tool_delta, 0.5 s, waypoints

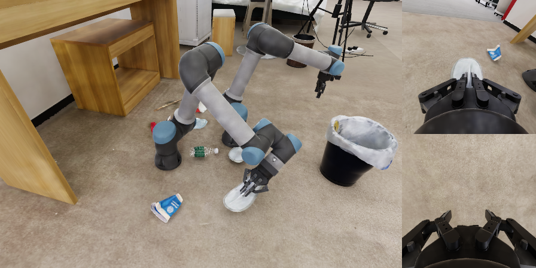R 767 703 1287, -3 100 -1, -30 -2 -95, 85. L 185 767 561, -67 63 -39, -65 -24 72, 10. Camera 885, 0 63 78, 100 0 0

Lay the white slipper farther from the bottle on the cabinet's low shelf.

R500500500 L453629409485472517490
